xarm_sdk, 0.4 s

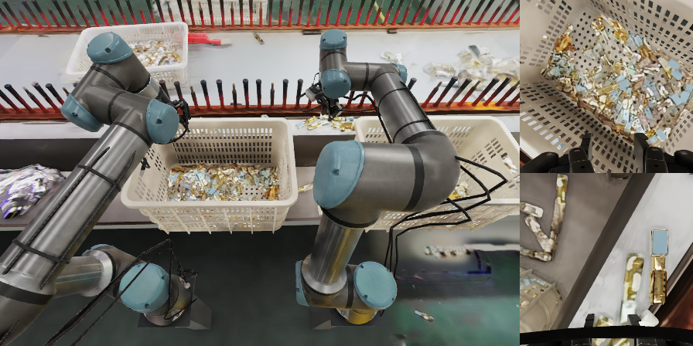R 599 -261 250, 6 -16 -99, 87 50 -3, 34. L 403 238 371, 14 -21 -97, -53 81 -25, 45. Camera -152 -1 977, 56 0 -83, -1 -100 0
right.set_servo_cartesian([599.0, -261.0, 250.4, -178.3, 9.6, 120.2])
right.set_gripper_position(333)
left.set_servo_cartesian([403.3, 237.9, 370.9, -165.5, 0.3, -146.5])
left.set_gripper_position(438)

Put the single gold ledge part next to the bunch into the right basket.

right.set_servo_cartesian([604.8, -255.5, 244.3, -178.7, 8.9, 119.7])
right.set_gripper_position(334)
left.set_servo_cartesian([403.3, 237.9, 370.9, -165.4, 0.4, -146.5])
left.set_gripper_position(436)
